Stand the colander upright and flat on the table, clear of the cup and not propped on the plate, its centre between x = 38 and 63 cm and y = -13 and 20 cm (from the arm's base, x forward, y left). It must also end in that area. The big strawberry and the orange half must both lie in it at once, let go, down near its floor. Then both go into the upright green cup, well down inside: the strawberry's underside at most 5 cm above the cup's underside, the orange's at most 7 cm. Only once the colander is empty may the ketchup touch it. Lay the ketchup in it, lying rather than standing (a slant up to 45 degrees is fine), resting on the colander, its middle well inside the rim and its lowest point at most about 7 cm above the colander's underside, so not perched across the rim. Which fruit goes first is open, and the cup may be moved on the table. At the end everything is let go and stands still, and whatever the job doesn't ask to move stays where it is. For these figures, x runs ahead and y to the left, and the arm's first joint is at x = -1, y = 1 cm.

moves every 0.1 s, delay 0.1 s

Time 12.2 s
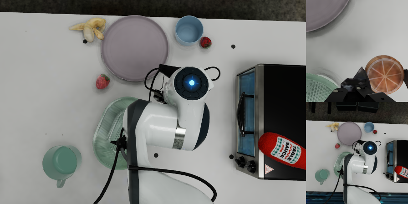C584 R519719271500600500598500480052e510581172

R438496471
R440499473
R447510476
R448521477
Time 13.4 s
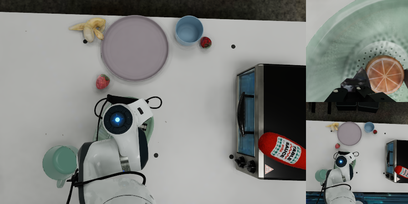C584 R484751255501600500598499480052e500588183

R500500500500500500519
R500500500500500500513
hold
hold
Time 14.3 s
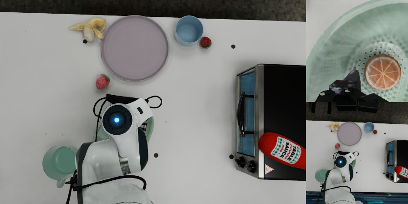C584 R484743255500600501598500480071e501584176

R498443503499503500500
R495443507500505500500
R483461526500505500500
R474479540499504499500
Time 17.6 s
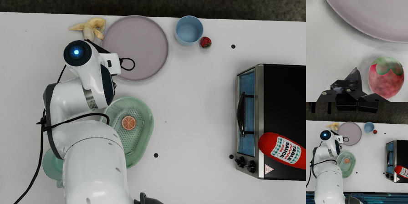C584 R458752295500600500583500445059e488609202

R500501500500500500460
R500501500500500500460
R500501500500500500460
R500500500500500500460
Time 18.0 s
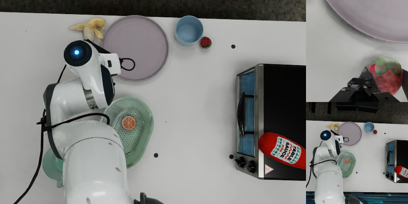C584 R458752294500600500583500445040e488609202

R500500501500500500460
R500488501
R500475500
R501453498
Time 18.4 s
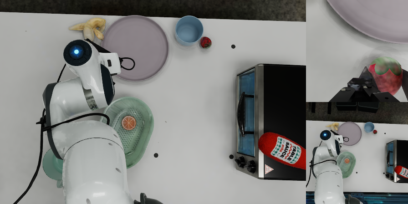C584 R458745295500600501583500445040e489605199

R501442497
R504439489
R507443481
R514463460
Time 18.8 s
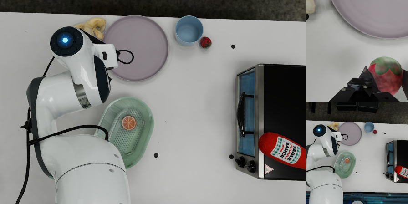C584 R458723292500600500584500445040e493595189

R519480444
R522498434
R521500437
R521500438
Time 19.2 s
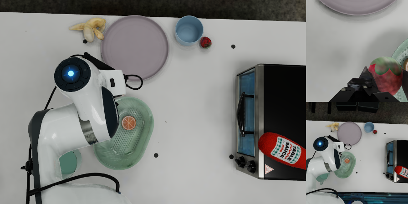C584 R467718268500600499583500445040e499582171

R521499438
R520508440
R519518442
R513541462
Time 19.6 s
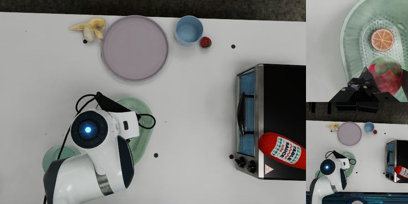C584 R476721243500600499583499445040e504577158

R506556481
R501561497
R499555501
R499533502
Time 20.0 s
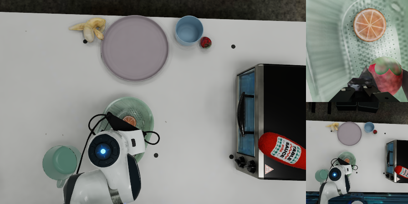C584 R478746237501600500583500445040e500580168

R499520502
R499507501500500500528
R499503500500500500528
R499500500500500500528
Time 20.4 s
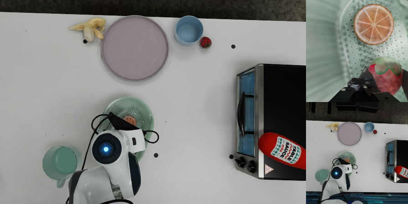C584 R478750238501600500583500445047e498583174

R500500500500500500521
R500500500500500500512
hold
hold
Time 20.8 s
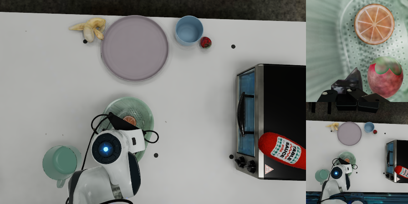C584 R478750238501600500583500445068e498583173

hold
R500488500
R500477500
R504461507500500500508
R508455514500500500508
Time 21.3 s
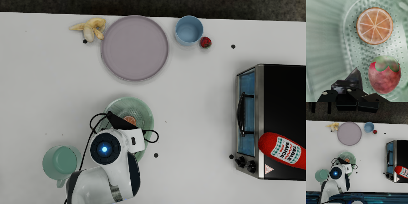C584 R477741239500600501583500445069e500581169

R515471529499500500506
R518490537
R514505533
R508503522
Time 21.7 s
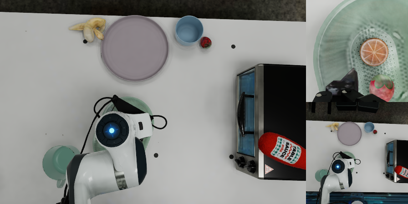C584 R484735253500600500583500445076e503579167

R501497506
R501498501
hold
hold
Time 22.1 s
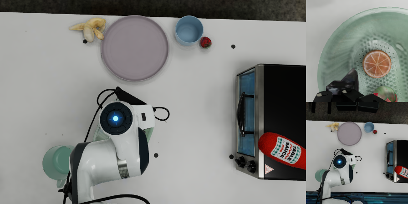C584 R484734255500600500583500445076e502582173

hold
R500512500
R500525501
R500538502
R499540502
R498528502
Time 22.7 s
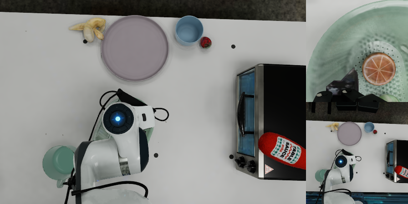C584 R484747254500600500583499445076e500585178

R499518502
R499506502501500500460
R500502501500500500460
R499500500500500500460
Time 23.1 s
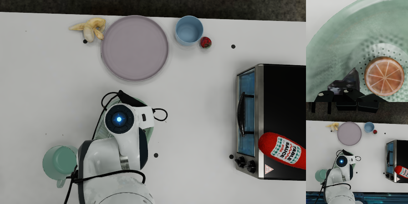C584 R484752255500600500583500445063e499588183

R500500500500500500460
R500500500500500500460
R500500500500500500460
R500500500500500500460
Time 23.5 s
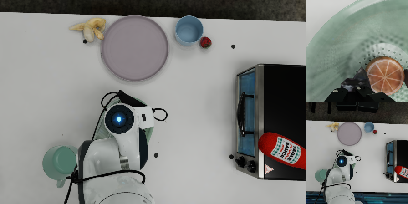C584 R484752255500600500583500445052e499588182

R500489500500500500460
R500477500
R500457499
R501447498
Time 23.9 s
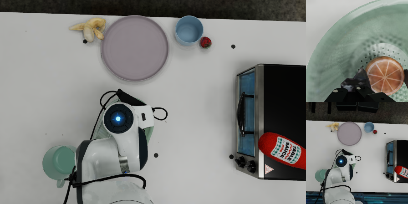C584 R484743256500600501583500445052e501584176

R496442494
R490442490
R472459480
R458474473
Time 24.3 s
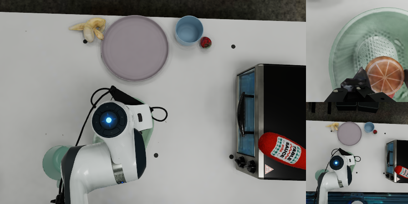C584 R479719252500600500583500445052e504578161

R448495468
R448500469
R449503469
R448503470
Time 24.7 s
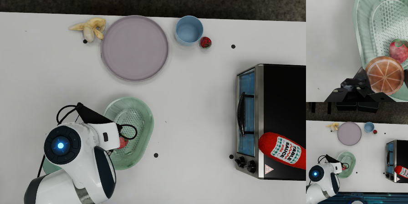C584 R454719237500600500584500445052e501576153

R448503469
R448502470
R453502473
R458503477
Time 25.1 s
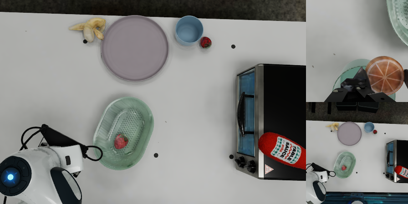C584 R435719225500600500584500445052e498576152

R472502485
R480502490
R493500497
R498500500
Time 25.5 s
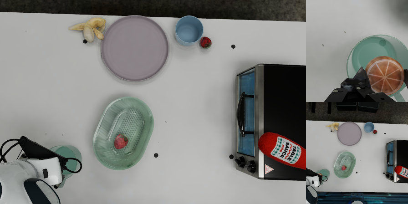C584 R426720219500600500583500445052e496577152

hold
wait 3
R502513500
R504525500
R503540501
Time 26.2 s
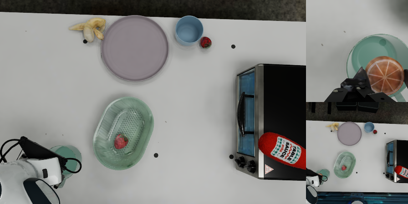C584 R427725219501600500583499445052e494578156

R502545502
R500539502
R500530502
R499517501
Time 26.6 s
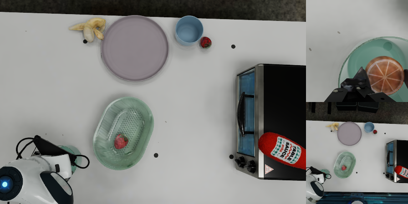C584 R428741220500600500583500445052e488582166

R499513500
R499507500500500500514
R500503501500500500507
R499499501501500500507
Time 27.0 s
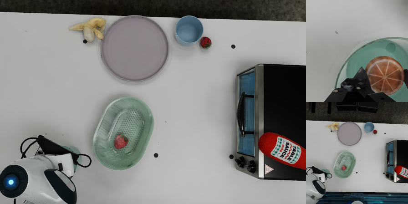C584 R428745220500600500583500445057e486584169

hold
hold
hold
hold
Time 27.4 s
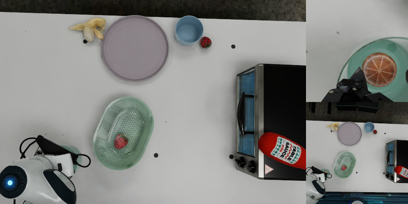C584 R428745220501600500583500445059e487583167

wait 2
R500490500
R500480500
R501462499
R501453498
R508447501499499500512
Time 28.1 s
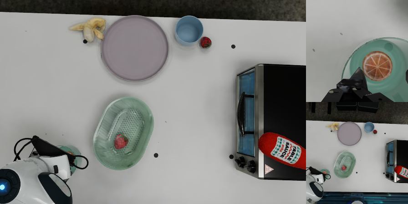C584 R428731220500600501583501445059e492580159

R514447502499498500512
R537469511499498500510
R554490516
R564507520499499500500
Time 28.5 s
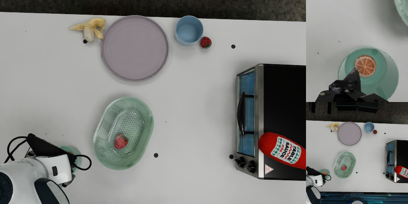C584 R442717225501600500584500446071e501575147

R558504520
R556502519500498500500
R559504519
R551514517500498500500
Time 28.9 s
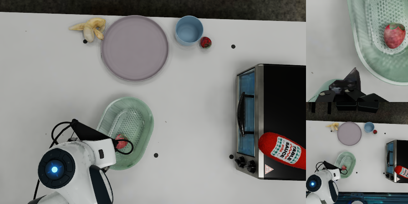C584 R466719234501600500585500448071e505575147

R540522514500497500500
R520526508
R508522505
R499510501
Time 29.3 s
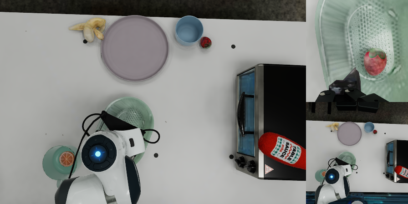C584 R477728238500600500586500450071e505576153

R499502500
hold
hold
hold
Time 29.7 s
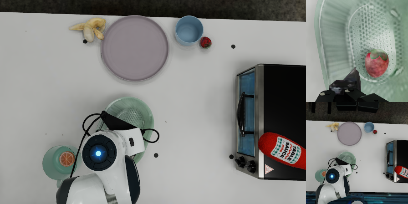C584 R477728238500600500587500450071e504576156

hold
R501510500500501500500
R501520501500503500500
R501535502500504500500
R500542503500505500500
R499538503
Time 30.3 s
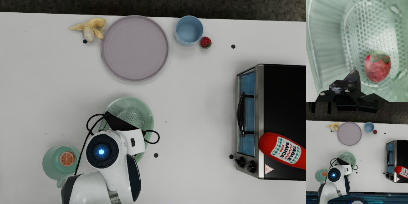C584 R478740237501600500584499445071e502579164

R499530503
R499518502
R500513502
R499507502500500500460
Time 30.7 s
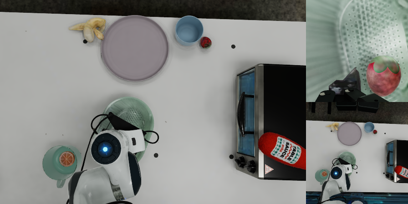C584 R478750238501600500583499444071e499583173

R499504502500500500460
R499501501501500500460
R500501500500500500460
R500501500500500500460
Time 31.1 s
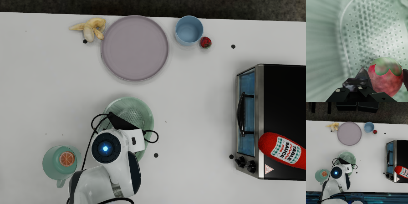C584 R477750238501600500583499444040e498583174

R500500501500500500460
R500500501500500500460
R500500501500500500460
R501501500
